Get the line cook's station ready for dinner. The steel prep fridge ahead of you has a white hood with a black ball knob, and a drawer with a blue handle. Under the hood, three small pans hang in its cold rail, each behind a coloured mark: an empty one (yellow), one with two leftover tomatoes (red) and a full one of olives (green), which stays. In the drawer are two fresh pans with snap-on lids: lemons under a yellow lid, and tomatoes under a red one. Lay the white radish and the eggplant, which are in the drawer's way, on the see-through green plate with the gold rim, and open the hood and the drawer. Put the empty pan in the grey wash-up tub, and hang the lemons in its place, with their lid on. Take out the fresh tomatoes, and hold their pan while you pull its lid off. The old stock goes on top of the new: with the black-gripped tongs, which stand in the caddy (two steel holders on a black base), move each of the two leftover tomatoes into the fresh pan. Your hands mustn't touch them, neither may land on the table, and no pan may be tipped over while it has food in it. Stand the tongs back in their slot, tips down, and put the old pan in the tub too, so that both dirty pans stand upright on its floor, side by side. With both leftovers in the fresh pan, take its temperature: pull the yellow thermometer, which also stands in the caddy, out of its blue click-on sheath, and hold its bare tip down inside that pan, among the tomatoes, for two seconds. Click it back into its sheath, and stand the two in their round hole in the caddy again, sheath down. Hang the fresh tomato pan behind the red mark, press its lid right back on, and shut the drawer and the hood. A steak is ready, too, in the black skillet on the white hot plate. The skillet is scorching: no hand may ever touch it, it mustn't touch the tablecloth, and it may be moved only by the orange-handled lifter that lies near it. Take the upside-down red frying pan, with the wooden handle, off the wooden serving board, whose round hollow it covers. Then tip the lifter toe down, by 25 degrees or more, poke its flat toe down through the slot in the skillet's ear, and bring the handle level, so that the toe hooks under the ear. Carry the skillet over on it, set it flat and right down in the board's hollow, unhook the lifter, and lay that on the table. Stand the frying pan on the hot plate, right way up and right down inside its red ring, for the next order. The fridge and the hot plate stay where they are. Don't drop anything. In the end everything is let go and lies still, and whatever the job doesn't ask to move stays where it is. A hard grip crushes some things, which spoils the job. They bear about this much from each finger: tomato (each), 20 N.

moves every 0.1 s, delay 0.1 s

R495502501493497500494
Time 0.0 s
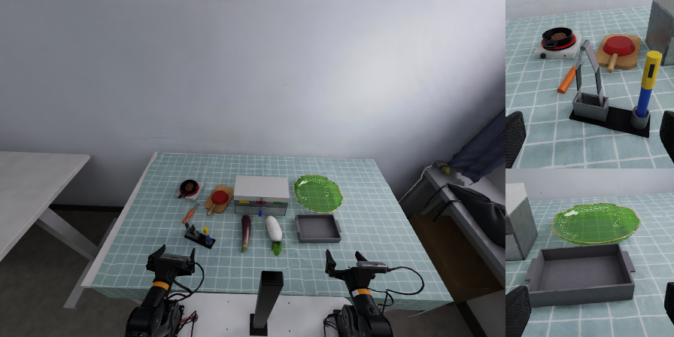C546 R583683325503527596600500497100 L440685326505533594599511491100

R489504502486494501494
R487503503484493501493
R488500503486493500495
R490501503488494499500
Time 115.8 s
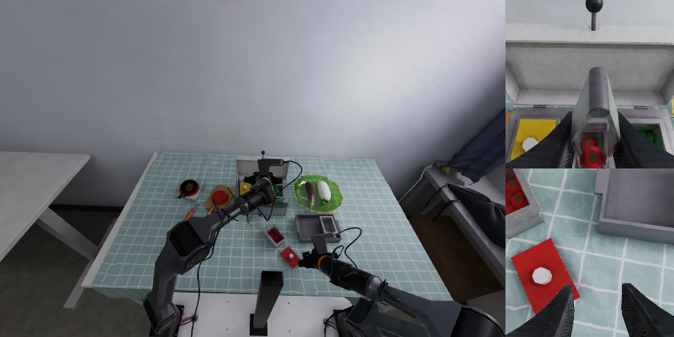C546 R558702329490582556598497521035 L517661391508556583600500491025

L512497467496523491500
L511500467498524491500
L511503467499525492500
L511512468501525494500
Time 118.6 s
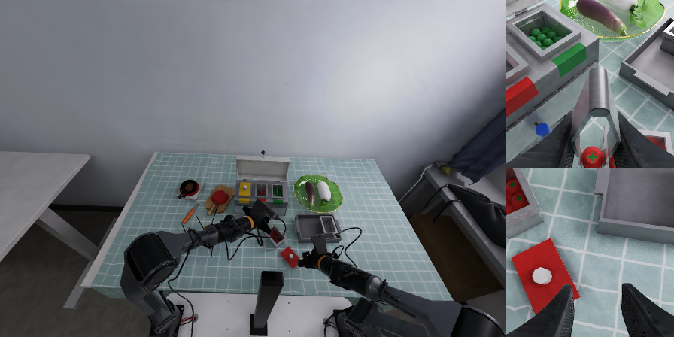C546 R558702329490582556598497521035 L521685359559554560568506427025

hold
hold
hold
L511502492499503499500
L522504485499507499500
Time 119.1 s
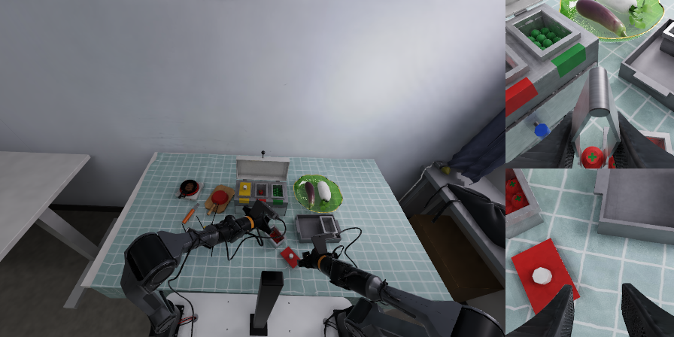C546 R558702329490582556598497521035 L522685359559554559568505427025

L531504479499509500500
L533503479500509500500
L524499487501506499500
L512503495501503499500
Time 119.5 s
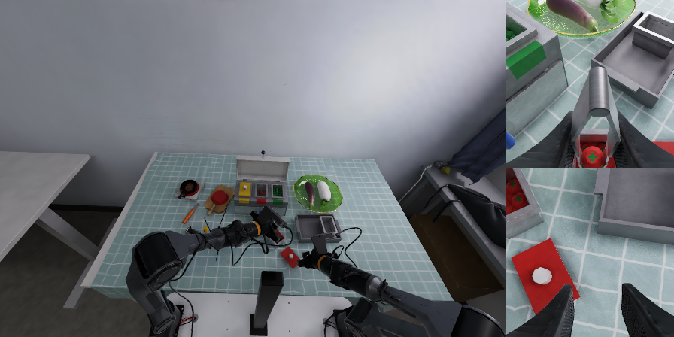C546 R558702329490582556598497521035 L531688351565555552560505420025

L505507501
L503510502
L501513501
L500514500
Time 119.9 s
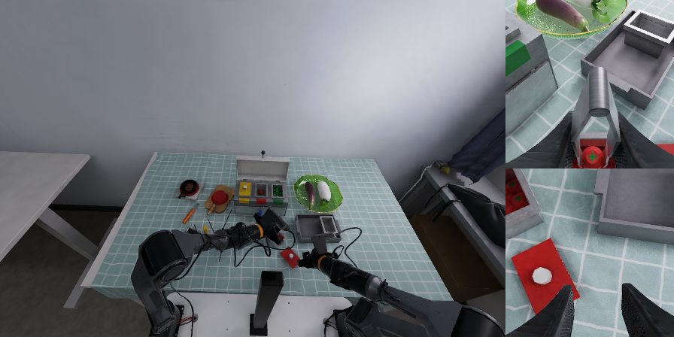C546 R558702329490582556598497521035 L532691351566554552560504420025

L500512500
L500510501
L500508501
L500508500
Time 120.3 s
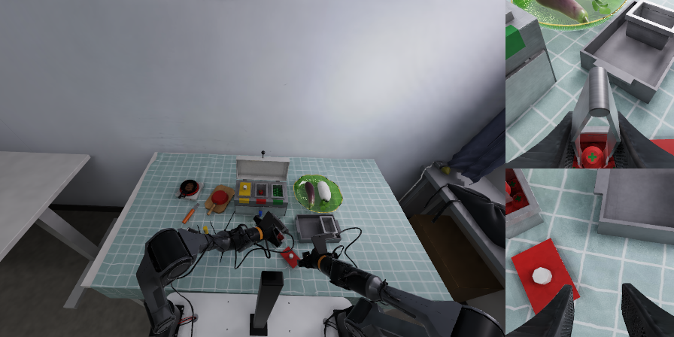C546 R558702329490582556598497521035 L532695351566554552560504420025

L500506500
L500504501
L500503501
hold
